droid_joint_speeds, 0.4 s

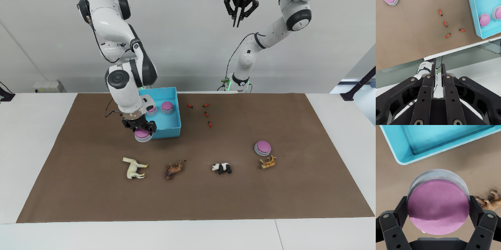R joints 11 13 6 -102 2 113 -150, 582 -214 175, -6 4 -100, 22 98 2, 79. L joints 62 37 -143 -84 28 56 -50, 284 200 542, 1 -1 -100, -28 -96 0, 12. Camera 1052 -27 891, -58 3 -81, 2 100 2

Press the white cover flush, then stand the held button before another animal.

[-0.05, 0.27, -0.03, -0.06, 0.01, 0.32, -0.09, 0.55, 0.00, 0.00, 0.00, 0.00, 0.00, 0.00, 0.00, 0.86]
